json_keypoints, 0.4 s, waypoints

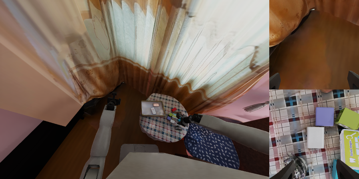R 389 -412 102, 16 31 -94, 89 -46 0, 56. L 588 289 218, 76 7 -65, -5 -99 -17, 89. Base. Camera 162 60 966, 60 1 -80, 1 -100 0
{"right": {"points": [369.7, -448.9, 214.7, 354.9, -394.3, 102.3, 422.4, -428.9, 102.1]}, "left": {"points": [497.3, 280.5, 296.2, 585.6, 235.6, 209.1, 590.6, 343.2, 227.3]}, "base": [0.0, 0.0, 0.000]}

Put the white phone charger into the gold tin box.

{"right": {"points": [373.7, -446.2, 204.9, 358.7, -391.5, 92.4, 426.8, -426.5, 92.3]}, "left": {"points": [497.3, 280.5, 296.2, 585.6, 235.3, 209.1, 590.7, 343.5, 227.3]}}
